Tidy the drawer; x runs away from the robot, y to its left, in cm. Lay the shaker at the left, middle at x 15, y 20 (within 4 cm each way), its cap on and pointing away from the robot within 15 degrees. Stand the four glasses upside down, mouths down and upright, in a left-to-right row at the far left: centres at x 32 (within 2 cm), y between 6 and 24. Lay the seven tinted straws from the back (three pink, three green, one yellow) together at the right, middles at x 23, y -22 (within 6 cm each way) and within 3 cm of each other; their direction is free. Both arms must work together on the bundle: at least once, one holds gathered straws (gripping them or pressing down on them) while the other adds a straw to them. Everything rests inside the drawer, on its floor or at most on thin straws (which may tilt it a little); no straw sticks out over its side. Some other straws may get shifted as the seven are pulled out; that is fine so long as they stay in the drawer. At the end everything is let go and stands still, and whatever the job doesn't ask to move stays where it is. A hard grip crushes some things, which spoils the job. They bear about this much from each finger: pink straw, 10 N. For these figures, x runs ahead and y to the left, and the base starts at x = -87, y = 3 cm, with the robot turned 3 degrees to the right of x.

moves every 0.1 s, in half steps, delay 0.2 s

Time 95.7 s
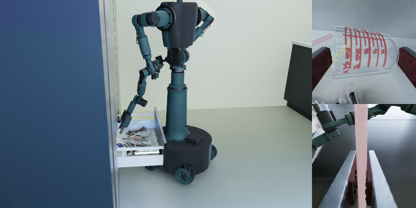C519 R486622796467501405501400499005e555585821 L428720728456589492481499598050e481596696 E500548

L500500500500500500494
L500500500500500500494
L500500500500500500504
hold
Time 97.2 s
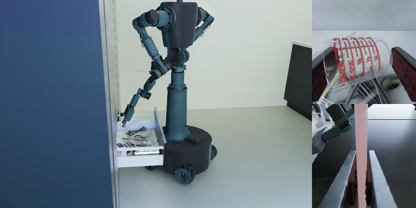C519 R486622797467501406501400499005e556585821 L439704721459591488493510599049e503594682 E500549

L551494385478546472500
L543502374484550470500
L533508371491552470500
L522514372499550471500
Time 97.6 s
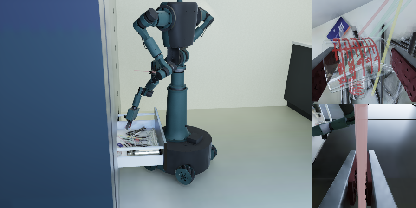C519 R486622797467501406501400499005e556585821 L449702698473595485531523592049e505590663 E500549

L512518371505550472500
L503522390511544477500
L496528405514536482500
L492544437510524490500
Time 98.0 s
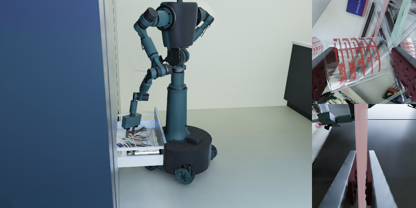C519 R486622797467501406501400499005e556585821 L452707672488599496566511574049e492583639 E500549

L491560467507512495500
L494544492503506498500
L493524505
L496516505
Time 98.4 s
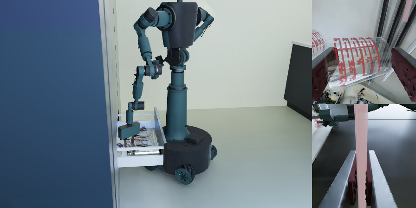C519 R486622797467501406501400499005e555585821 L451717661494600501576504565049e480580633 E500549

L498508504
hold
hold
hold
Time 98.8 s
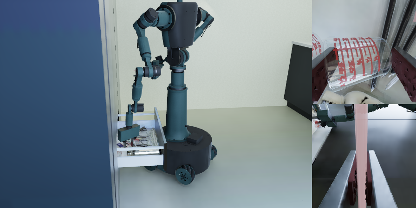C519 R486622797467501406501400499005e555585821 L451719662494600502575503566049e479582636 E500549

hold
L500500500500500500514
L500500500500500500512
hold
hold
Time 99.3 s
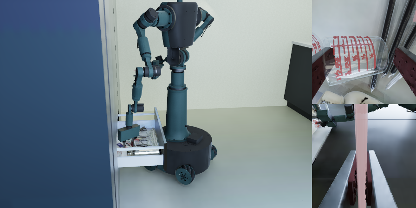C519 R486622797467501406501400499005e555585821 L451719662494600502576503565062e479582636 E500549

hold
hold
L500494500
L500490500
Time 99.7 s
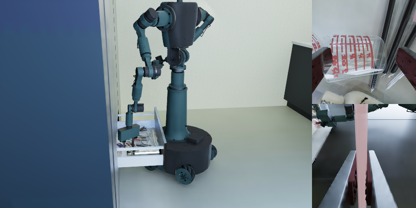C519 R486622797467501406501400499005e555585821 L451719662494600502576503565062e479581635 E500549

L503470498494494499500
L509450499487488499500
L516464498467470502500
L520484501449454504500
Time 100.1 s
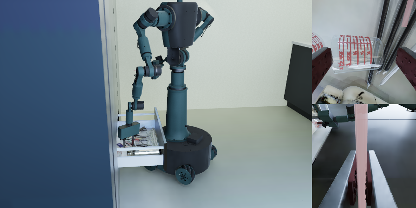C519 R486622797467501406501400499005e555585821 L451713664494600498573506568062e482583637 E500549

L520494515447440515500
L518500519446432528500
L515504518458436542500
L508508521469440554500
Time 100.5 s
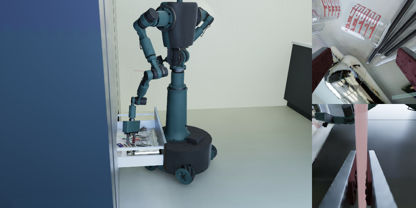C519 R486622796467501405501400499005e555585821 L456711662495589455534544583062e492590654 E500549

L504510519487446558500
L501510519502454562500
L498512514515462563500
L495514511526466560500
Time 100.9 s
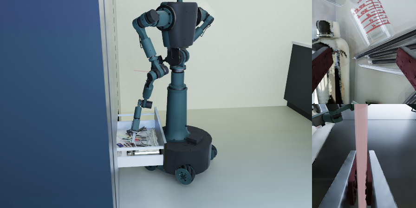C519 R486622796467501406501400499005e555585821 L457713666481578440473554579062e496595674 E500549

L496514505532472556500
L496514505536476551500
L500510503526486530500
L497506500512496514500
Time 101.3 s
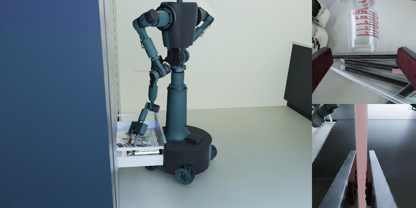C519 R486622796467501406501400499005e555585821 L456716669460578452436514576062e499595673 E500549

L499502498505498507500
hold
hold
hold
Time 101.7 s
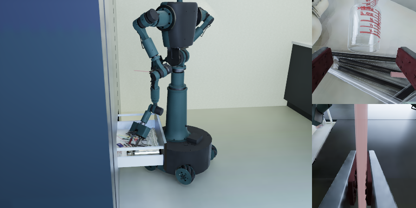C519 R486622796467501406501400499005e555585821 L456717667456577454434507575062e499594671 E500549

hold
L497506495
L490512490500502500500
L481520484500506500500
L477524477502506499500
L477520482502506499500
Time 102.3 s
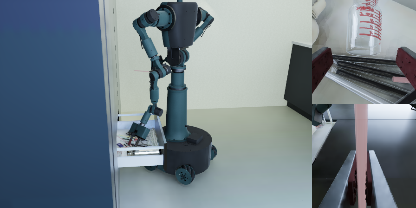C519 R486622796467501406501400499005e555585821 L455719665455578455436507576062e496595672 E500549

L484514487
L491506494e492502516
Le504500512
hold
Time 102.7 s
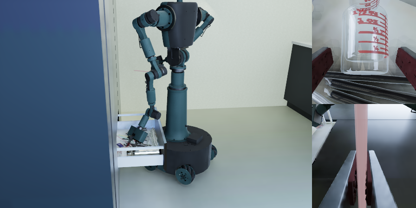C519 R486622796467501406501400499005e555585821 L450722662454578457438506578062e492596673 E500549

hold
hold
hold
L500500500500500500474
L500500500500500500474
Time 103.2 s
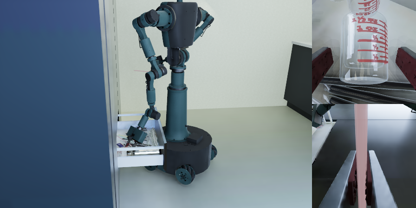C519 R486622796467501406501400499005e555585821 L451722662454578457438506578061e492596673 E500549

L500500500500500500487
L500500500500500500494
L500500500500500500494
L500500500500500500494
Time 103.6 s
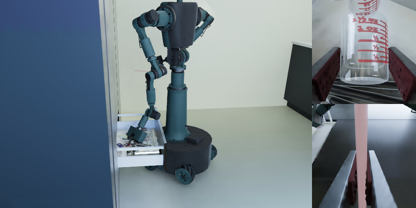C519 R486622796467501406501400499005e555585821 L451722662454578457438506578041e492596673 E500549

L500500500500500500504
hold
L500498500
L501496502
L505470504498502501500
L507442507
L514446502493508497500
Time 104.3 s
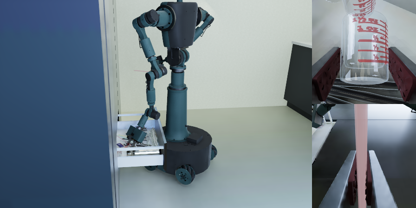C519 R486622797467501406501400499005e555585821 L449719664452577458440506579041e495595671 E500549

L513458498484518494500e550484484
L504474499475530493500e520494501
L500488500469540490500
L494492502460548485500
